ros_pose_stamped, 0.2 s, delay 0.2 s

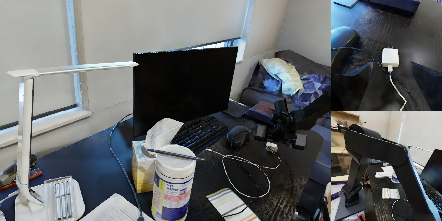R 269 -397 66, 19 -64 -74, -95 -31 2, 68. Camera 170 561 591, 51 -73 -45, -79 -60 8
pose: {position: {x: 0.2687, y: -0.3968, z: 0.0661}, orientation: {x: 0.756, y: -0.548, z: 0.284, w: 0.217}}
gripper: {position: 0.0684}

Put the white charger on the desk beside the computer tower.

pose: {position: {x: 0.2682, y: -0.3965, z: 0.0777}, orientation: {x: 0.750, y: -0.552, z: 0.287, w: 0.225}}
gripper: {position: 0.0692}
